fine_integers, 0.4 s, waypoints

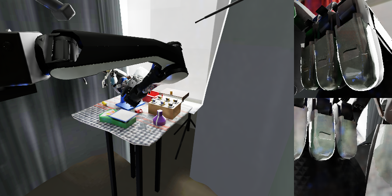R 470 29 167, 6 99 16, -87 13 -47, 10, tips 52 90 63, 57 58 69, 21 78 1, 33 77 -15, 45 76 -30. L 512 148 71, -27 -79 -55, 96 -18 -21, 15, tips 30 -100 66, 31 -62 74, 12 -85 1, 27 -83 -11, 43 -81 -24. Camera -200 -564 416, 75 55 -37, 59 -81 0
47002,2906,16698,-12323,7882,8371,1035,5222,9040,6312,5730,5764,6934,2143,7843,131,3308,7661,-1463,4548,7604,-3027,51163,14824,7079,17797,16594,-11525,1518,2997,-9979,6642,3067,-6236,7352,1172,-8480,114,2745,-8310,-1129,4332,-8125,-2380

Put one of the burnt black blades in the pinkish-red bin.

46902,1927,16549,-12337,7886,8324,0,5223,9042,6313,5731,5761,6935,2144,7843,131,3306,7660,-1464,4548,7604,-3027,51173,14819,7079,17793,16594,-11521,0,3017,-9971,6623,3067,-6237,7351,1171,-8480,114,2745,-8310,-1129,4331,-8125,-2381
